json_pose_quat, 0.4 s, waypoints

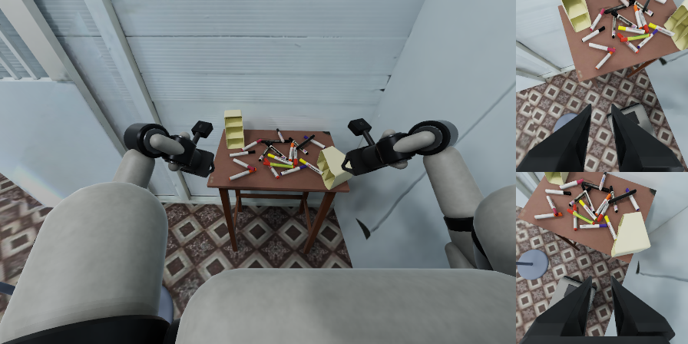R 492 -216 228, 54 20 -82, 34 -94 0, 30. L 489 215 223, 53 -20 -82, -34 -94 1, 30. Base. Camera 63 58 641, 70 0 -72, 0 -100 0
{"right": {"position": [0.492, -0.216, 0.228], "rotation": [0.052, -0.940, -0.166, -0.294], "gripper": 0.030}, "left": {"position": [0.489, 0.215, 0.223], "rotation": [0.054, 0.941, -0.165, 0.291], "gripper": 0.030}, "base": [0.000, 0.000, 0.000]}

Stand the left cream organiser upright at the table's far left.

{"left": {"position": [0.489, 0.214, 0.223], "rotation": [0.055, 0.941, -0.165, 0.291]}, "base": [0.020, 0.001, -0.002]}
